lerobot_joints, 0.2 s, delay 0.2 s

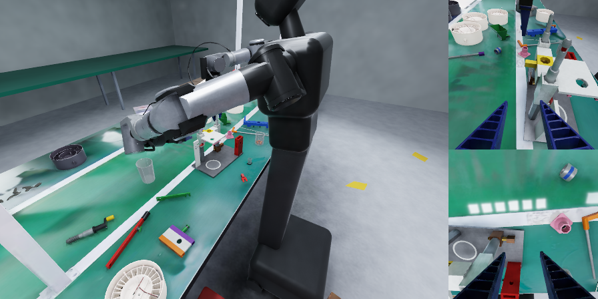R joints -82 -45 69 -90 -86 84 -23, 378 -97 164, 0 4 -100, -6 -100 -4, 49. L joints -60 58 -76 -52 -17 -76 21, 391 152 170, -9 -92 -39, -99 5 13, 46. Camera -163 769 644, 41 -72 -56, -87 -50 0
{"right_j1.pos": -82.3, "right_j2.pos": -45.0, "right_j3.pos": 69.2, "right_j4.pos": -90.0, "right_j5.pos": -86.3, "right_j6.pos": 84.4, "right_j7.pos": -23.0, "right_grip.pos": 48, "left_j1.pos": -59.7, "left_j2.pos": 58.4, "left_j3.pos": -75.8, "left_j4.pos": -51.8, "left_j5.pos": -16.9, "left_j6.pos": -76.5, "left_j7.pos": 20.7, "left_grip.pos": 45}

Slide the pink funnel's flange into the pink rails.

{"right_j1.pos": -74.7, "right_j2.pos": -51.8, "right_j3.pos": 69.4, "right_j4.pos": -95.2, "right_j5.pos": -82.0, "right_j6.pos": 81.3, "right_j7.pos": -27.7, "right_grip.pos": 48, "left_j1.pos": -59.7, "left_j2.pos": 58.4, "left_j3.pos": -75.8, "left_j4.pos": -51.8, "left_j5.pos": -16.9, "left_j6.pos": -76.5, "left_j7.pos": 20.7, "left_grip.pos": 44}
